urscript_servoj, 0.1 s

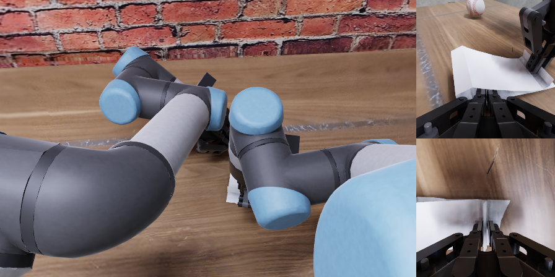R joints -175 -61 110 -149 -94 111, 587 -75 28, 17 -5 -98, -95 27 -18, 8. L joints -199 -28 57 -99 -147 115, 695 -75 21, -46 -72 -51, -84 54 -1, 1. Camera 93 60 799, 63 -8 -77, -12 -99 0
servoj([-3.0482, -1.0688, 1.9254, -2.5968, -1.6321, 1.9348]) # right
rq_move(230) # right
servoj([-3.4775, -0.4826, 0.9989, -1.7256, -2.5611, 2.0061]) # left
rq_move(252) # left

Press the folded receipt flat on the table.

servoj([-3.0481, -1.0685, 1.9272, -2.6011, -1.6321, 1.9351]) # right
rq_move(255) # right
servoj([-3.4766, -0.4799, 0.9972, -1.7235, -2.5588, 2.0063]) # left
rq_move(255) # left
